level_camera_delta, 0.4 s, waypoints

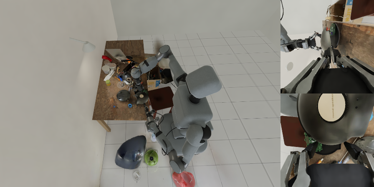R -21 1186 751, 8 99 -14, -94 3 -33, 84. L 36 1175 592, -29 19 94, 8 98 -18, 6. Camera 1274, -1 85 53, 100 1 0

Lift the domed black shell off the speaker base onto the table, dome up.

R510523370497509499497 L491524382501511501495
